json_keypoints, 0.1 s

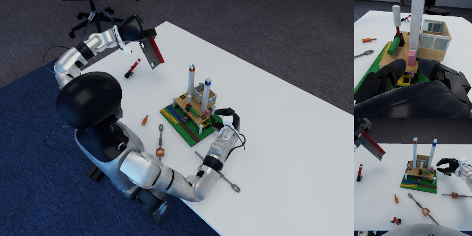R 372 -124 101, 8 96 -26, 100 -6 8, 19, tips -12 71 128, -12 98 125, -49 43 59. L 385 241 277, 74 12 -66, 46 -80 38, 37, tips 9 59 127, 10 105 134, 46 40 57. Camera -106 -358 794, 43 39 -81, 67 -74 0
{"right": {"points": [362.6, -239.6, 132.7, 352.3, -123.0, 99.8, 391.2, -125.3, 102.9], "thumb": [-12.3, 70.5, 128.0], "index": [-12.5, 97.6, 125.3], "middle": [-49.1, 43.0, 59.4]}, "left": {"points": [295.7, 226.9, 355.6, 398.2, 218.1, 287.5, 371.9, 264.2, 266.0], "thumb": [8.7, 58.6, 127.3], "index": [10.0, 105.2, 134.5], "middle": [45.7, 40.0, 57.4]}}

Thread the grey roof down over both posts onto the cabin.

{"right": {"points": [362.6, -239.5, 132.9, 349.7, -122.8, 99.6, 393.7, -125.3, 103.1], "thumb": [-12.2, 70.7, 128.0], "index": [-12.3, 97.1, 125.2]}, "left": {"points": [299.3, 215.2, 392.9, 394.3, 200.1, 320.4, 386.5, 215.2, 309.8]}}
